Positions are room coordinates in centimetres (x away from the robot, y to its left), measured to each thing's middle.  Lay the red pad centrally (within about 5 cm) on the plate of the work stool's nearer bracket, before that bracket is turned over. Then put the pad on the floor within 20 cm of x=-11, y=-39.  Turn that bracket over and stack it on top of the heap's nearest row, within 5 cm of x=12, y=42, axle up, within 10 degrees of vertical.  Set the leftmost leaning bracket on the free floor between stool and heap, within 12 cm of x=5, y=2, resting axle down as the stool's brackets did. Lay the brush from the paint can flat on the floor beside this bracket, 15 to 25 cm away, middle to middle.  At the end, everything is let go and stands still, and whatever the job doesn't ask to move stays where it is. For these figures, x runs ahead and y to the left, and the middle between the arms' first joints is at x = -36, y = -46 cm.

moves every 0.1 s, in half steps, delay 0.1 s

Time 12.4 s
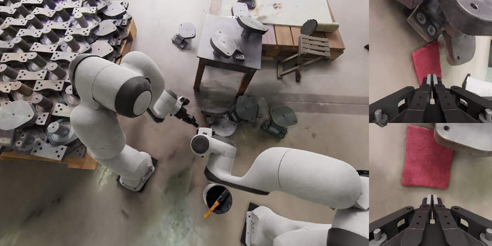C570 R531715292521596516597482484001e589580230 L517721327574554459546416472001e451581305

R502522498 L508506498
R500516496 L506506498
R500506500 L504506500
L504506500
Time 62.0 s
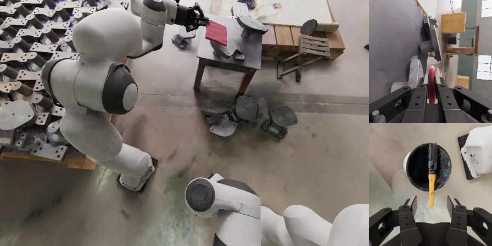C570 R527673224523595479570469435046e624574213 L526626425593534515533406504008e442578303

L542478514498492494491
L540476512498492494491
L542476512498492492491
L538474510496492492491
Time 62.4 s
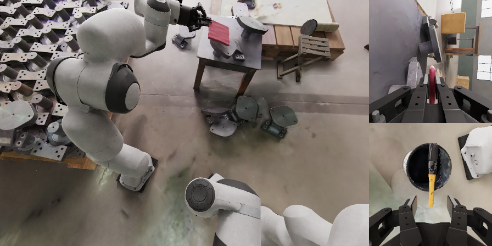C570 R527673224523595479570469436046e624574213 L529626426593534515534406503008e443579304

L532474510496492492491
L526474508496492494491
L524472508496492494491
L522472506496492494491
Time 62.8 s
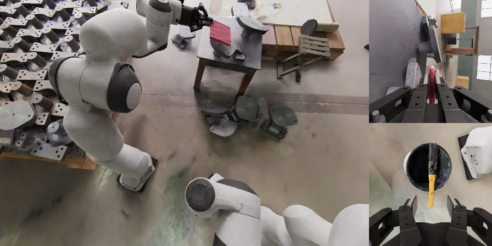C570 R527673224523595479570469436046e624574213 L530626427593534515533406504008e444579305

L522472506496492494491
L522476504498494494491
L514484502498496496491
L506492500
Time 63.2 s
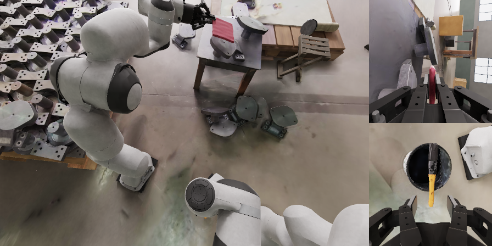C570 R527673224523595479570469436046e624574213 L533623427593532517531405506008e445579305

hold
L496502500
L496502500
L496502498
L496502498
L496502498
L496502498
L496502498
L496502498
L496502498
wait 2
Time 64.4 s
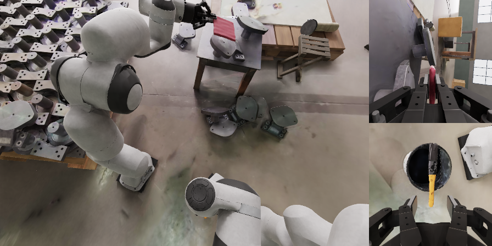C570 R527673224523595479570469436046e624574213 L533623428593532518531405507008e445579304

L500502496
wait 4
L500516494
L502530490502502498491
L502534490
L502536490
L502532492
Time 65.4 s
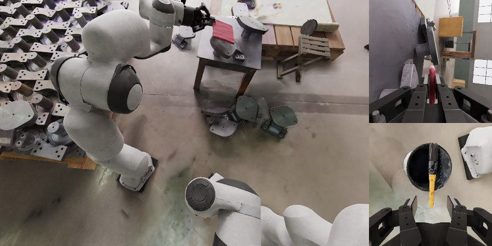C570 R527673224523595479570469435046e624574213 L533628427593531518531405507008e445579304

L504526494
L504522496
L502518498
L502516500
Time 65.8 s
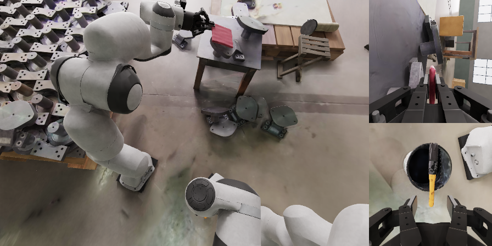C570 R527673224523595479570469435046e624574213 L533631425593531517530405507008e445579304

L500516502
L498516504
L500514504
L500510504
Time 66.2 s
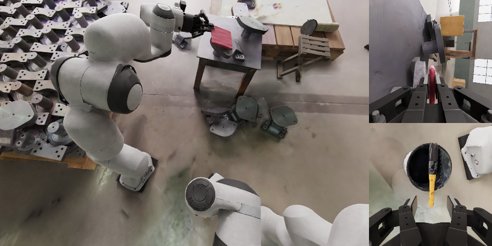C570 R527673224523595479570469435046e624574213 L532633425593531517530405507008e445579304

L502506506
L502504506
L502504506502502500514
L502502506502502500506
